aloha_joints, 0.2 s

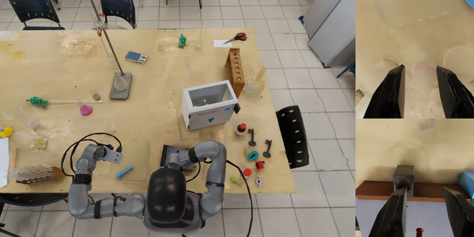R joints -114 -32 107 -27 15 13 51, 169 -1 61, -6 2 -100, 9 100 2, 39. L joints -115 116 -104 -5 -6 -19 -71, 238 311 153, 28 -4 -96, -91 32 -27, 33. Camera -12 -25 1024, 44 1 -90, 0 -100 -1
[-2.005, 2.017, -1.817, -0.090, -0.102, -0.338, -1.236, 0.41, -1.985, -0.553, 1.868, -0.472, 0.259, 0.230, 0.884, 0.49]

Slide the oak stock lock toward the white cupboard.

[-2.005, 2.017, -1.817, -0.090, -0.102, -0.338, -1.235, 0.41, -1.987, -0.588, 1.913, -0.581, 0.226, 0.331, 0.843, 0.50]
